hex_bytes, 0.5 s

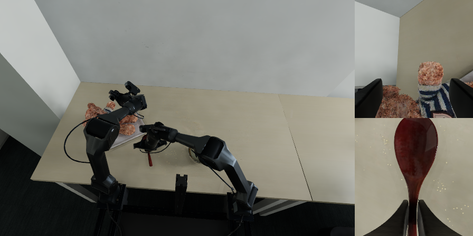R -138 889 417, -28 96 5, 93 26 25, 9. L -312 768 651, -69 52 50, 60 80 -2, 71. Camera 961, 1 82 57, 100 -1 0

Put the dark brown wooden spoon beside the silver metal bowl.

7C3A6062E7FB7EA7FAFFF800800800800800800482
